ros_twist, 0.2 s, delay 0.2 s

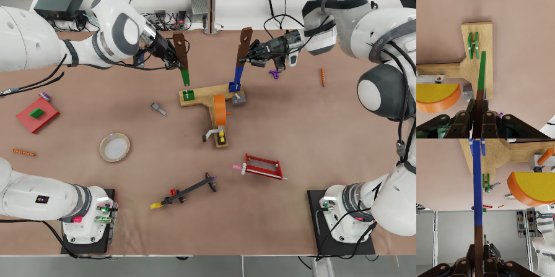R 560 -117 245, -16 95 -25, -99 -17 -1, 10. L 530 138 252, 7 -52 -85, 99 15 0, 10. Camera -53 19 934, 35 1 -94, 0 -100 -1

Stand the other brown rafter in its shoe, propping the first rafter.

right_twist: {linear: {x: 0.000, y: 0.000, z: 0.000}, angular: {x: 0.00, y: 0.00, z: 0.00}}
right_gripper: {position: 0.000}
left_twist: {linear: {x: -0.028, y: 0.003, z: -0.020}, angular: {x: -0.01, y: 0.04, z: 0.00}}
left_gripper: {position: 0.000}
